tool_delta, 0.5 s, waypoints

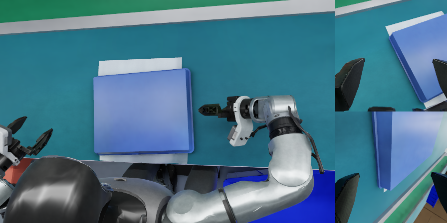R -24 733 70, -75 66 5, -66 -75 -3, 81. L -477 623 26, 33 60 73, 92 -3 -39, 82. Camera 850, -20 98 9, 98 20 0

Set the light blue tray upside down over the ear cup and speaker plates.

R502503500498500500499 L500500500500500500501
